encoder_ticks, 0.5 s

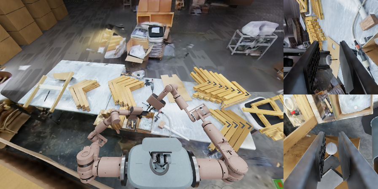R joints -14 101 55 -36 59 95 63, 516 37 444, -5 48 -88, -47 -79 -40, 15. L joints 37 74 -41 -104 -62 64 98, 474 60 449, 29 -80 -53, -13 51 -85, 25. Camera -103 62 1418, 64 4 -77, 2 -100 -3
1894,3195,2678,1634,2717,3125,2762,15,2468,2893,1580,867,1344,2777,3163,25

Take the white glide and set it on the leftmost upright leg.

1894,3195,2678,1634,2717,3125,2762,14,2473,2912,1567,888,1350,2785,3185,24
